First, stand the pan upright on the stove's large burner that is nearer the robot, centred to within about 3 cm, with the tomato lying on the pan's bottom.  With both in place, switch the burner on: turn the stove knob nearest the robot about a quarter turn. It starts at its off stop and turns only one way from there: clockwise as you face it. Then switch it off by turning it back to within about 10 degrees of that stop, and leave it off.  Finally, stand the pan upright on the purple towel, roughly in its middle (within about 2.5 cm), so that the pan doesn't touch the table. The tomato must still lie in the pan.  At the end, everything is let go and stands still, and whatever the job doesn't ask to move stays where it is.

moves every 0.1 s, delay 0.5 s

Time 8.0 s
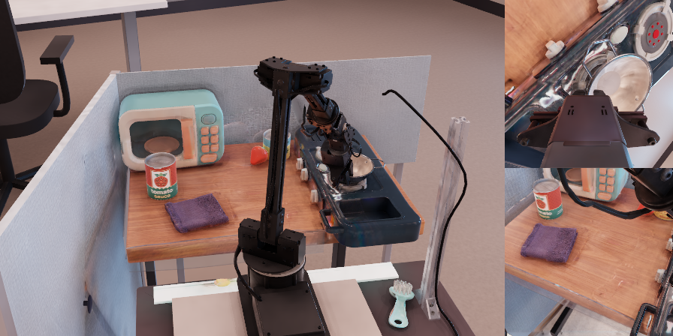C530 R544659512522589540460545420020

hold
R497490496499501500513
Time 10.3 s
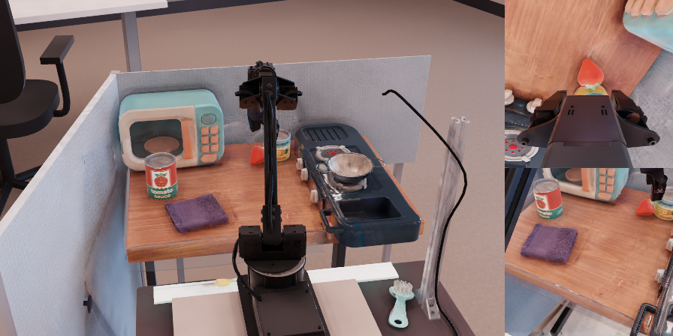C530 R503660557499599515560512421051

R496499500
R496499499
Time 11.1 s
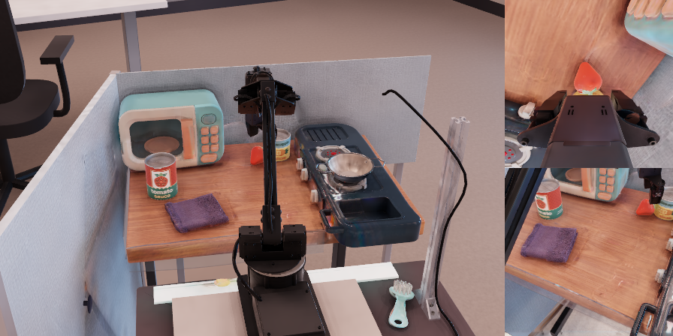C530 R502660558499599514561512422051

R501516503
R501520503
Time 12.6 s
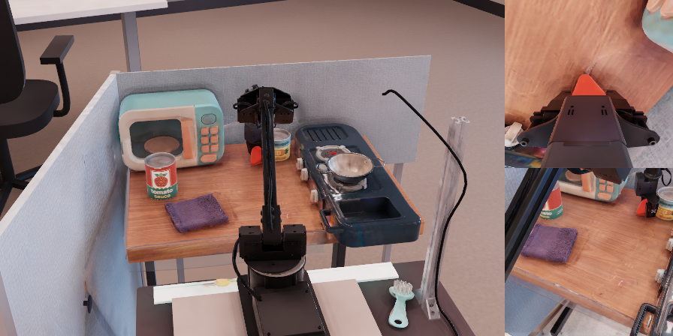C530 R502672559500599512562510423039

hold
hold
R501490496
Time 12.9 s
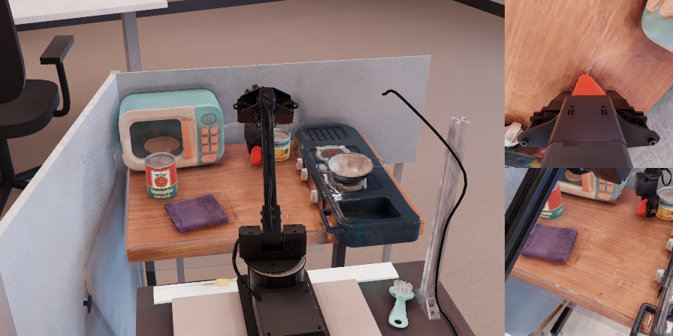C530 R502672559500599513562510423039

R501479492499501500490
R510466480499507500490
R519456473500512501490
R530450470500517501490
R543453470500523501490
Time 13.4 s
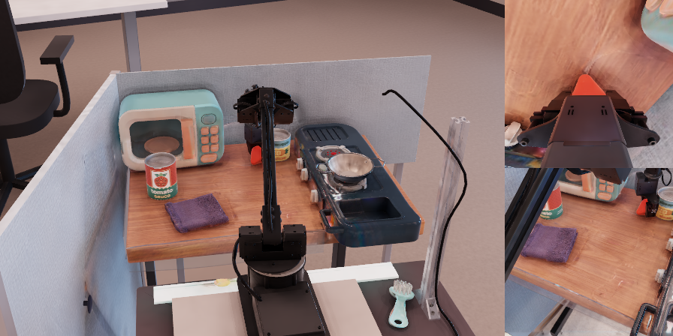C530 R502672559500599513562510423039

R551460470499526501490
R553463470499528501490
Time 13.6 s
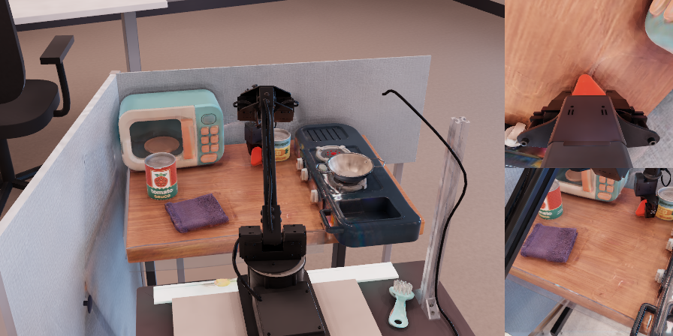C530 R503668553500600509559507420039

R554469470499529501490
R556473470499529501490
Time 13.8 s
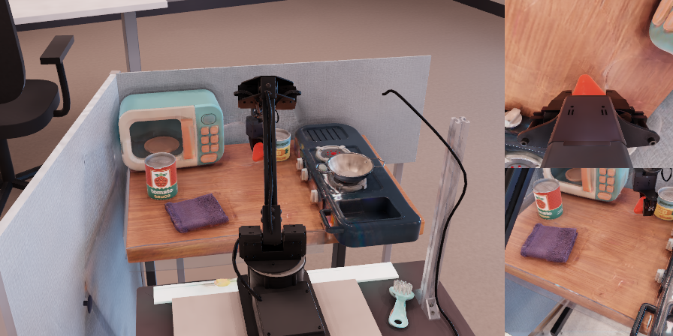C530 R506661549501600509552508415039

R556483470498529501490
R555490469499528501490
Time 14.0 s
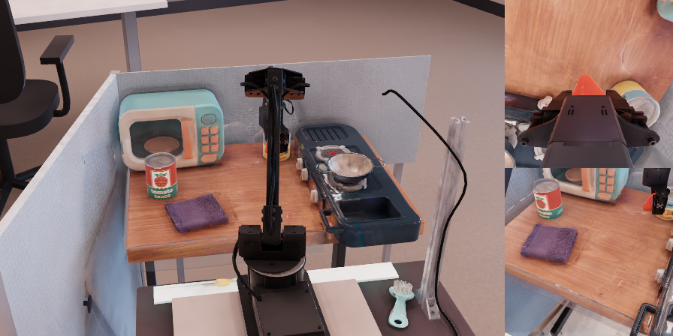C530 R515655542501600507536506407039

R542502474500521501490
R530510480500516500490
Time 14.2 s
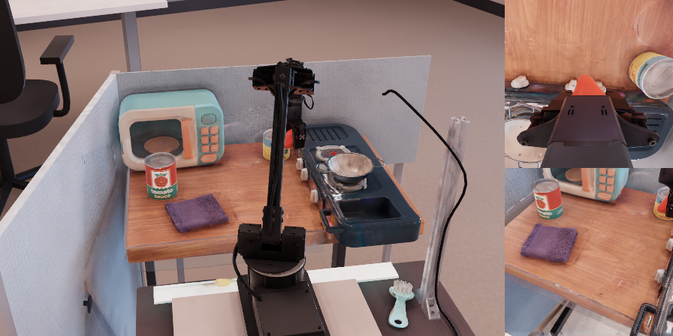C530 R528649535502600504513504401039

R515510489500510500490
R506507496500504500490
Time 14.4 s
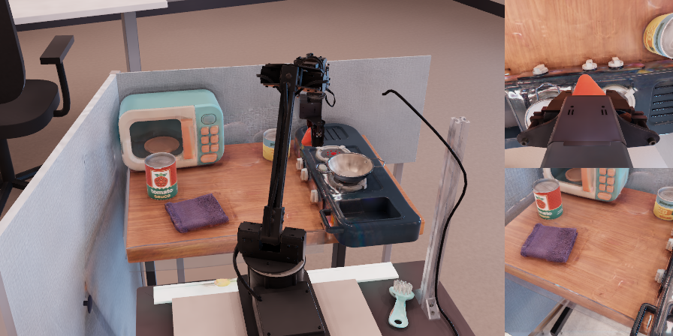C530 R538647529501600502493502400039

R503502498
R501499498
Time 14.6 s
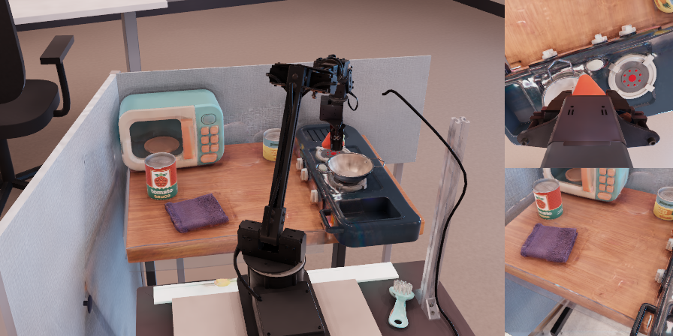C530 R546649524500600499480500402039

R501498498
R501498499
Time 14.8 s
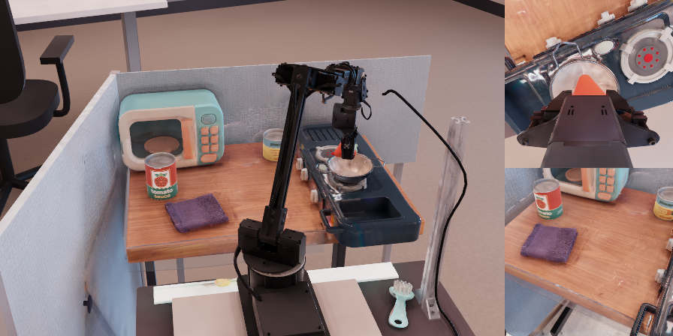C530 R548651522501600500475500403039

R501498499
R502497499
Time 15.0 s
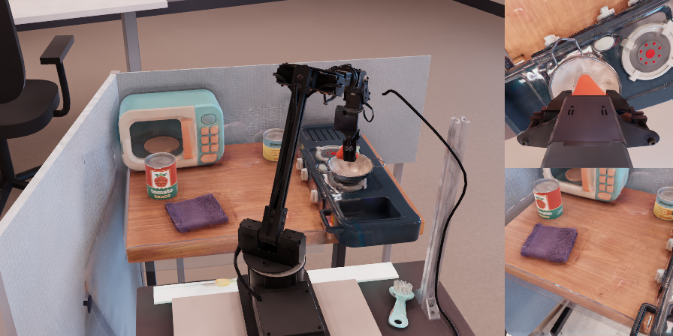C530 R548651522501600500475500403039

R502497499
hold
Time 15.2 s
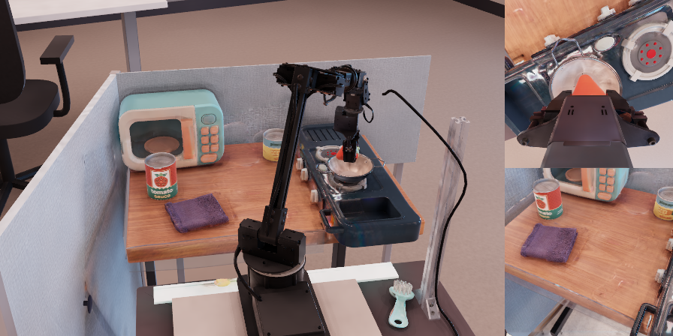C530 R548651522501600500475500403039

hold
hold
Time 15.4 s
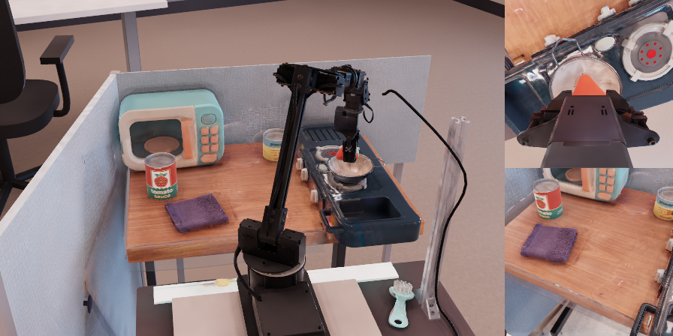C530 R548651522501600500475500403039

hold
hold
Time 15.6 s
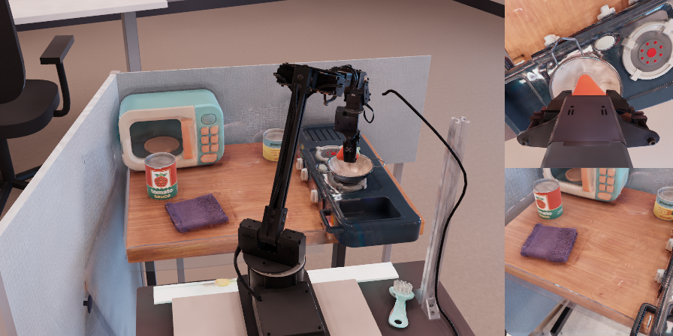C530 R548651522501600500474500403039

R500509500
R500518499
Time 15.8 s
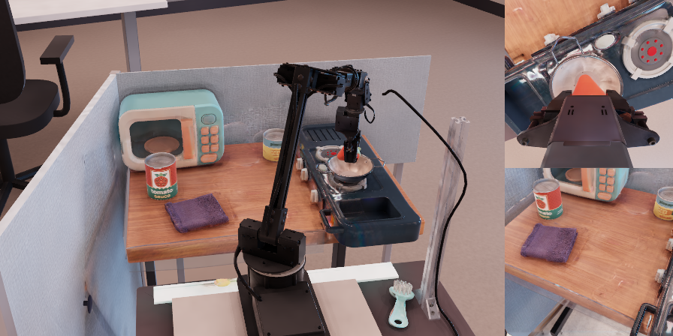C530 R548651522501600500474500403039

R499519499
R499519499
R500513500
R499510500
R500506500500500500514
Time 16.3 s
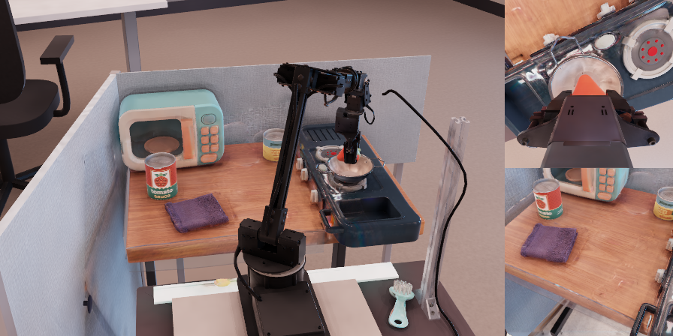C530 R548654522501600501474501403039

R500505500500500500510
R500502501500500500506
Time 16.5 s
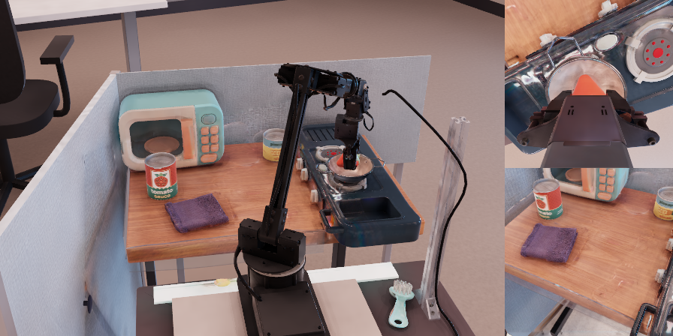C530 R548657522501600501474501403039

hold
R500502501
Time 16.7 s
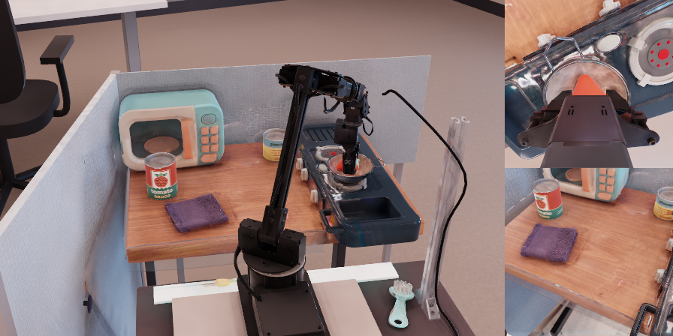C530 R548658522501600500474501403039

hold
hold
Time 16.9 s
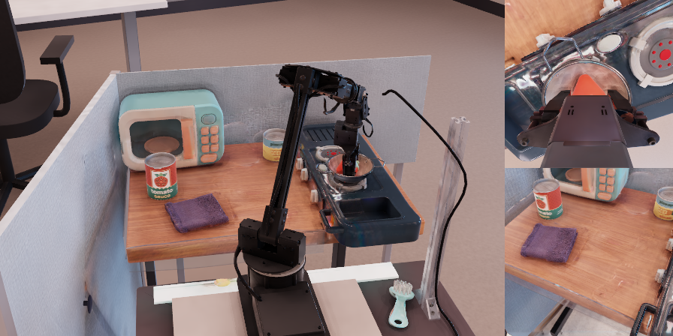C530 R548659522501600501474501403049

hold
hold
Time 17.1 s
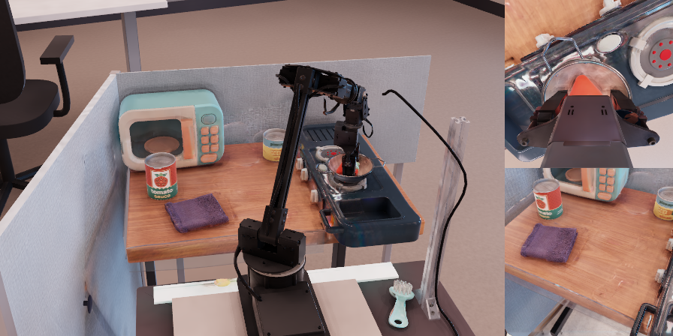C530 R548659521501600500474501403049

hold
hold
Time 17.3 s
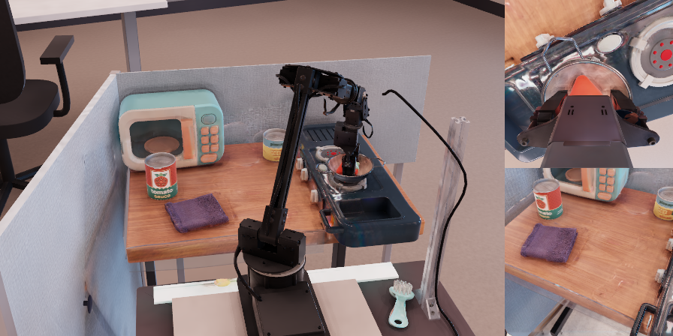C530 R548660521501600500474500403049

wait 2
R500489499
R500479499
R494468499499497498500
R488460498498493497500
R470464496496485494500
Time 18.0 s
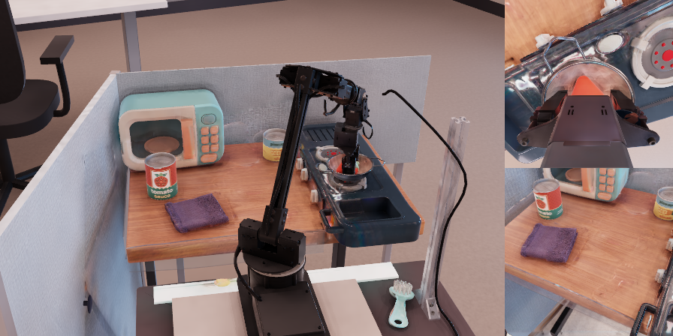C530 R548660521501600500474500403049

R453474494494478492500
R443491494492473492500
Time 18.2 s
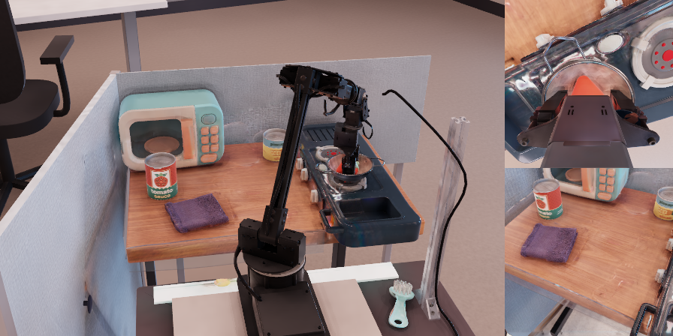C530 R548659521500600498474498403049

R444506492492472491500
R460522492492479492500
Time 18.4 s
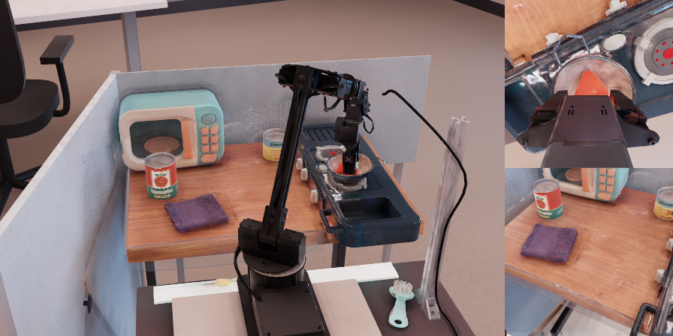C530 R547650519503600494477495403049

R475530493494485493500
R491530495496492495500
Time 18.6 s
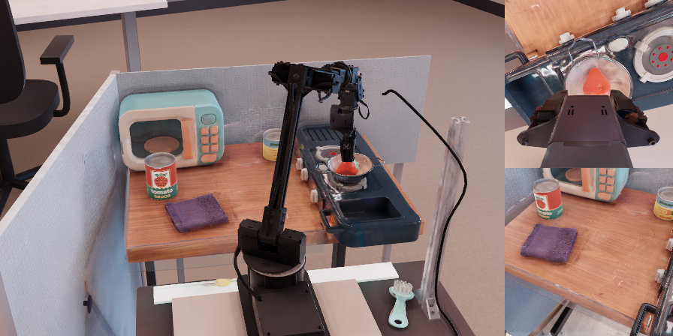C530 R541647518508599491487492401049

R501528494495497496500
R503518497497499497500
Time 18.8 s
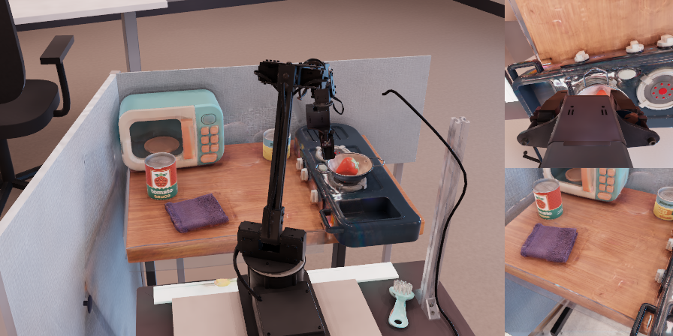C530 R529650515518597483508482402049

R501511498
R500504500
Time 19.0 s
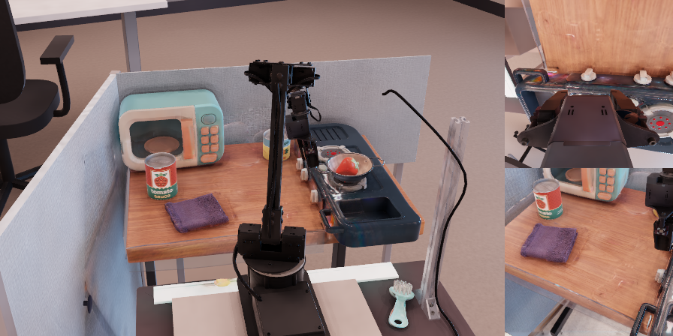C530 R526653515523596483514480403049

R499501500
hold
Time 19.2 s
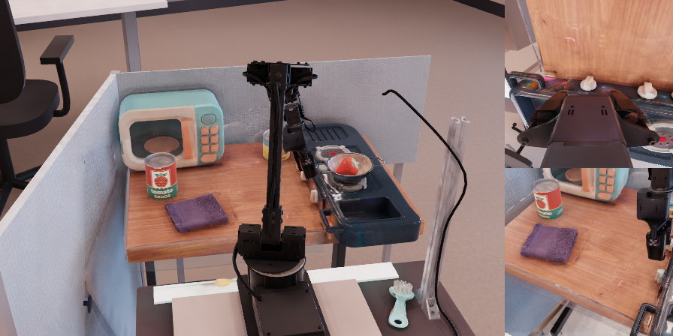C530 R526659514526595480515476404049

hold
R500506499494499499500
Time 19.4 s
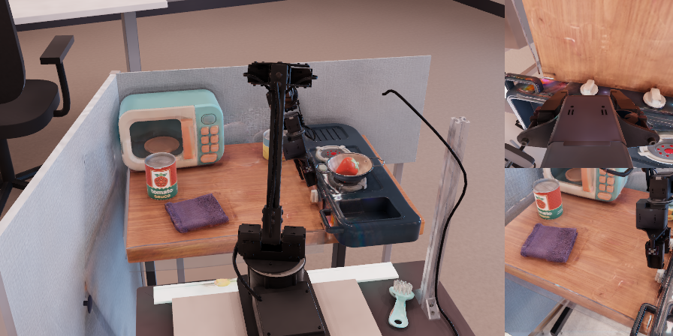C530 R526662513527594479515475404049

R501511499489499498500
R502516499484499497500
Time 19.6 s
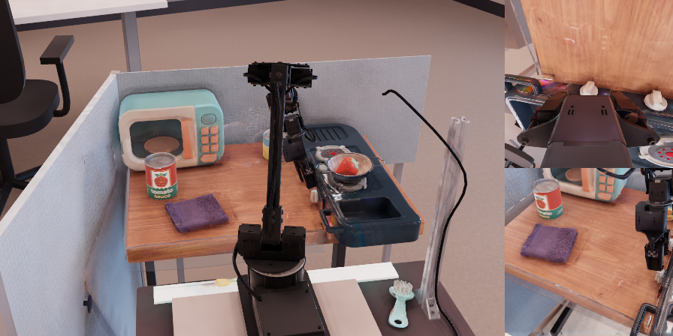C530 R526662513527594479515474405049

R501517498482499497500
R501513499482499497484
R500508498481498497485
